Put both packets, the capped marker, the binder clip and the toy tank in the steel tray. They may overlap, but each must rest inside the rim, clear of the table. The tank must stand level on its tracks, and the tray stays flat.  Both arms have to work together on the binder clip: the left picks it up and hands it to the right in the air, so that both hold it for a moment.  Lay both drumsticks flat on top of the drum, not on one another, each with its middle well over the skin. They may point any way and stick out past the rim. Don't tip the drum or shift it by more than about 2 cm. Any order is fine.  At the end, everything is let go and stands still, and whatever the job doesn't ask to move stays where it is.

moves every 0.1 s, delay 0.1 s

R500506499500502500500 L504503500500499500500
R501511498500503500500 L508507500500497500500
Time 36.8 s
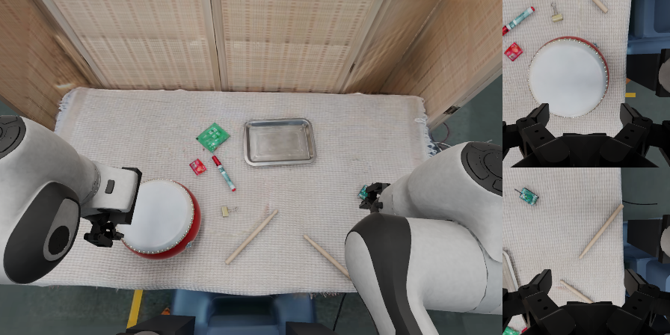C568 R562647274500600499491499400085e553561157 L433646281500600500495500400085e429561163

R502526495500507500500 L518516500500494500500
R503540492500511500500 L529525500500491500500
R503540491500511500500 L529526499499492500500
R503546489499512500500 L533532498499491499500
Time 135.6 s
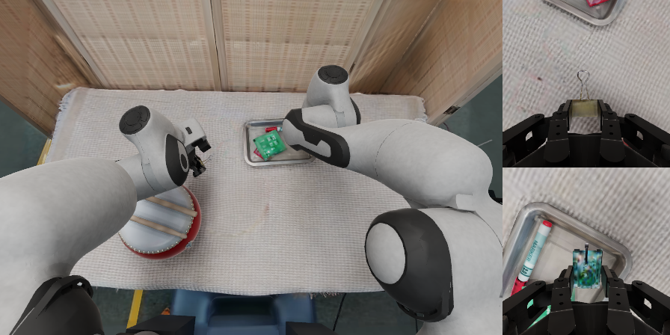C568 R546709361500600502553502415032e563588258 L461697333521597513551500414029e441564235

R491509512498507500490
R496506509498506500490
R498502507499505500490
R499500505499505499490
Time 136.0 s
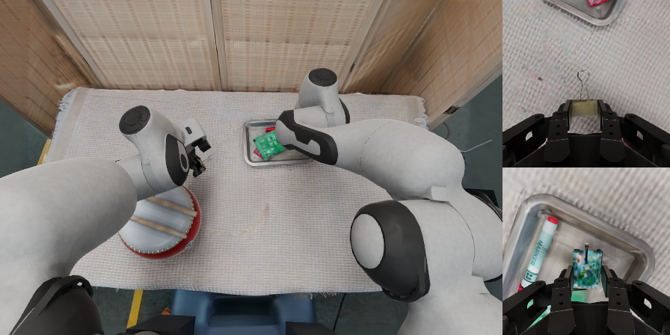C568 R543715364499600501550501413032e561593261 L461697333521597513552500414029e441564235

R499499504499504499490
R498499504499504499490
R498496504500504499490
R498497504500503499490
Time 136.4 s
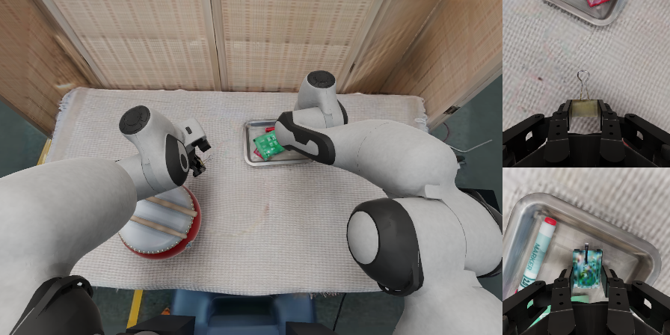C568 R543718364499600500549501413032e561595263 L461697333521597513552500414029e441564235

R499498504500503499490
R499496504500503500490
R499495504500503500490
R499495504500503500490
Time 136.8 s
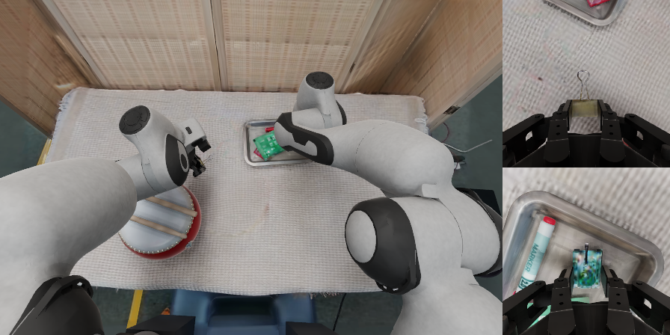C568 R543719364500600500549500413032e561596263 L461697333521597513552500414029e441564235

R499495504500503500490
R499495503500503500490
R499495503500503500490
R499495503
R499495502
R499495502
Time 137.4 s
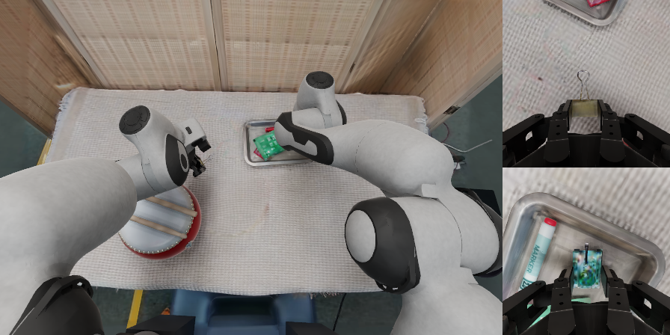C568 R543719365499600501548501412032e561596263 L461697333521597513551500414029e441564235

R499495502
R499495502
R499495501
R499495501
R499496501
R499498502
R499499502
R499499502
R499500501
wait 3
R499500501500502500517
R499500501500502500517
R499500501500501500517
R499499501500501500510
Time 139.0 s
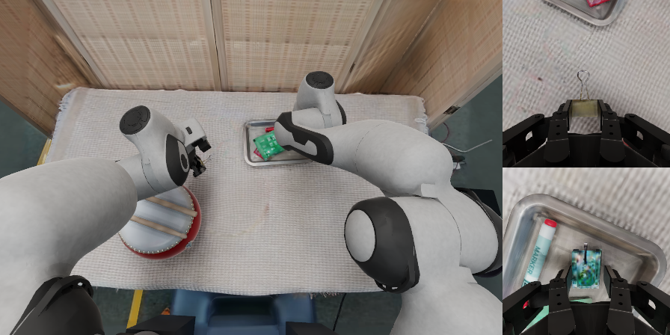C568 R543720364500600500547500412049e561597263 L461697333521597513551500414029e441564235

R499497502
R499494503
R499493503
R499492503
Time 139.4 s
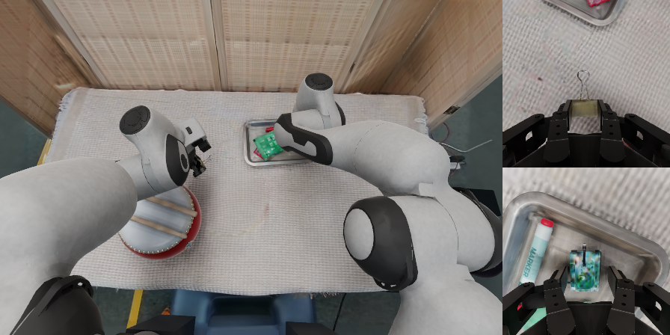C568 R543720365500600500546500411049e561597264 L461697333521597513551500414029e441564235

R499492502
R499493502
R499493501
R499493501
R499493501
R498488501
R498482501
R494468499500500501500
R491455496498499502500
R476444489496499505500
R463437482494499508500
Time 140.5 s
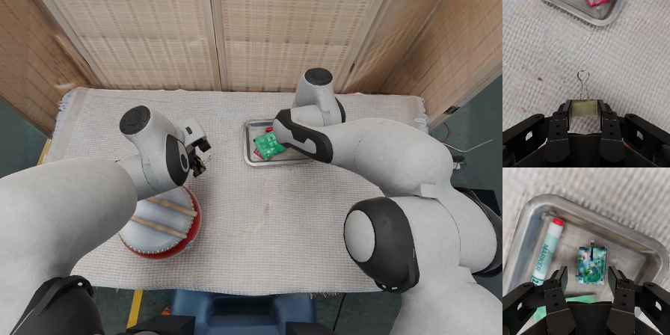C568 R541714366500600500547501412049e560595262 L461697333521597513551500414029e441564235

R454447478493499510500
R452459476493499511500
R453472475493499511500
R468483479494500509500
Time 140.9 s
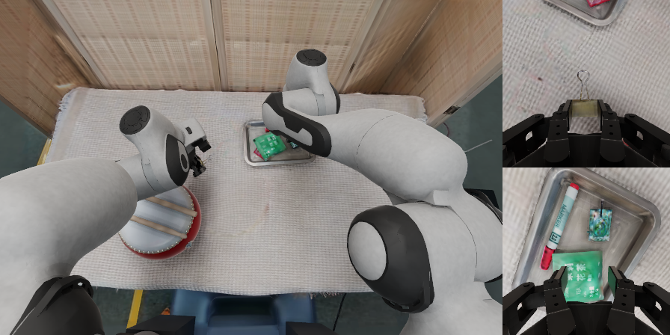C568 R527701363492600496549500413049e558590260 L461697333521597513552500414029e441564235

R468487478494500509500
R464487477494500509500
R456486475494499510500
R464487478495499508500
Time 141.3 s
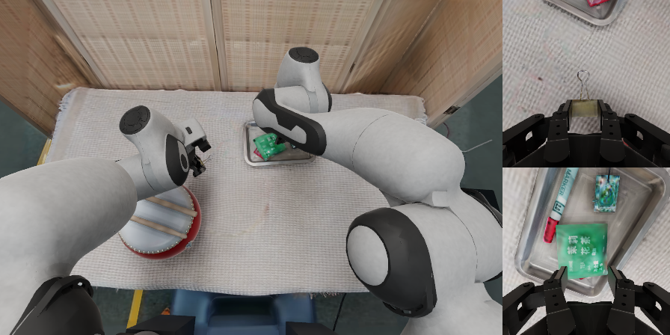C568 R517699360486599492549500413049e557589259 L461697333521597513551501414029e441564235

R462488478495499508500
R460488476494500508500
R454488474493500510500
R464489478494500508500
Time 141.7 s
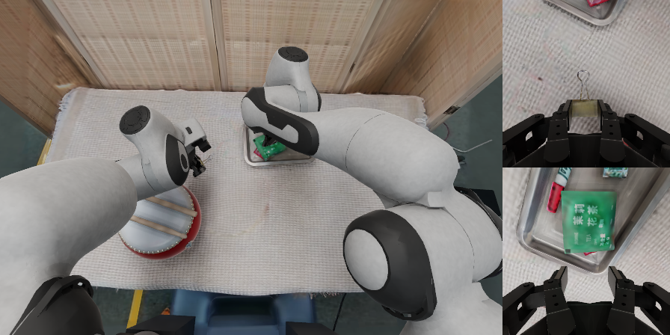C568 R506698356481598489550500414049e556589259 L461697333521597513551501414029e441564235

R462490478494500508500
R460490478494500509500
R457490477494500509500
R453490475494499510500
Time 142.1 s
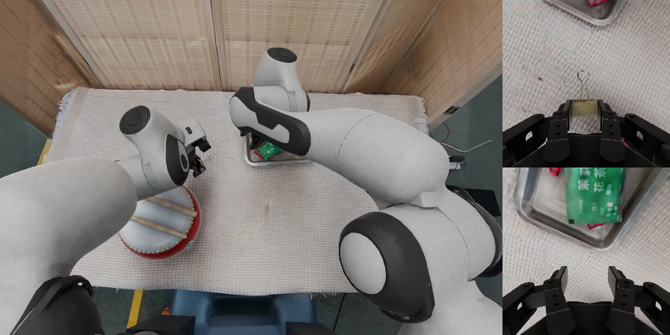C568 R496696352476596486551501414049e554589259 L461697333521597513551501414029e441564235

R451491474493499510500
R460492477494499509500
R463493477494500508500e492497497
R466494478495500508500e492496497
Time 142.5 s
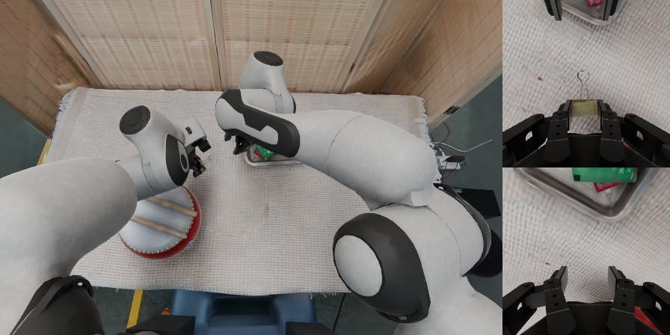C568 R484696348470594482552501415049e552590260 L461697333521597513551500414029e441564235

R471494480495500507500
R474495481496500506500
R477495483497500505500
R479496484498500504500
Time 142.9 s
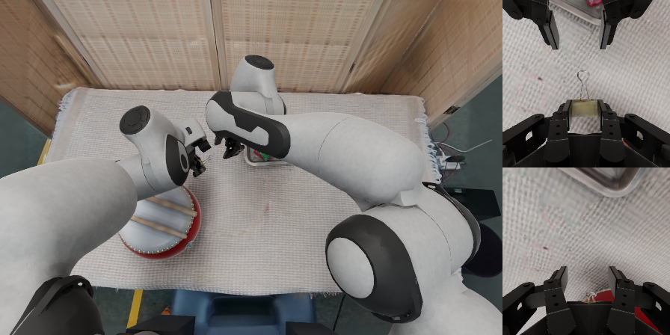C568 R477696344467592480553500415049e549591260 L461697333521597513551500414029e441564235

R482495486498501504500
R483495486498501504500
R485495487498501504500
R486495487499501504500
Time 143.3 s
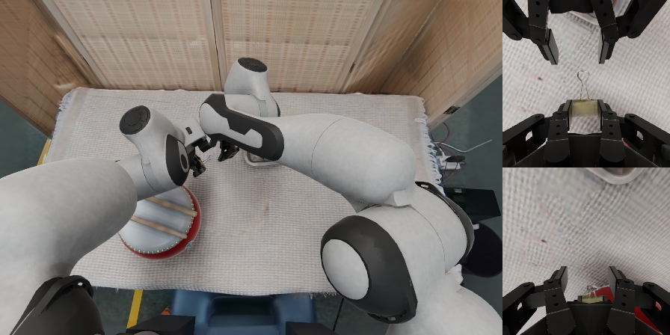C568 R473696343467592479553499415049e548591260 L461697333521597513551500414029e441564235

R486495487499501504500
R487495486498501504500
R487495486498501504500
R489495488498501504500
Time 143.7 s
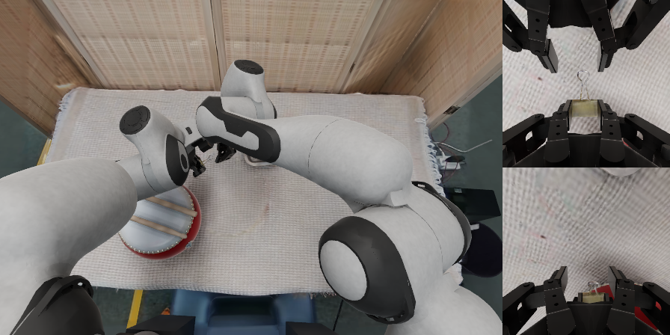C568 R471697341467592479553500415049e547591260 L461697333521597513551500414029e441564235

R491494489499502504500
R493494490499502504500
R493494490498501504500
R494493490498501503500
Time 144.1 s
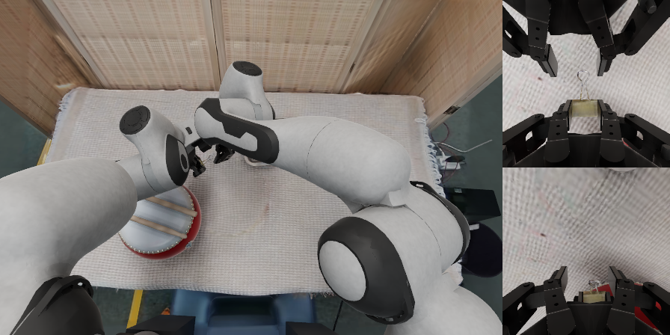C568 R470697341467592479553500415049e547591260 L461697333521597513551500414029e441564235

R494493490498501503500
R494493490498501503460
R494493490498501503460
R494493490498501503460
